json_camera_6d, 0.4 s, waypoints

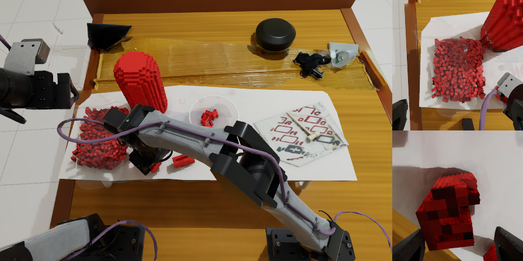R -127 90 696, -2 42 91, 66 -67 33, 60. L -308 -74 488, 3 -3 100, 100 -2 -3, 90. Camera 700, -4 -44 -89
{"right": {"position": [-0.127, 0.090, 0.696], "rotation": [-0.748, -0.607, 0.268, 0.664, -0.671, 0.330], "gripper": 0.060}, "left": {"position": [-0.308, -0.074, 0.488], "rotation": [-0.024, -0.999, -0.029, 0.999, -0.023, -0.029], "gripper": 0.090}}

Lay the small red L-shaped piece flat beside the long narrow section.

{"right": {"position": [-0.051, 0.022, 0.651], "rotation": [-0.140, -0.894, 0.425, 0.990, -0.122, 0.069], "gripper": 0.060}, "left": {"position": [-0.308, -0.074, 0.487], "rotation": [-0.024, -0.999, -0.029, 0.999, -0.023, -0.030], "gripper": 0.090}}
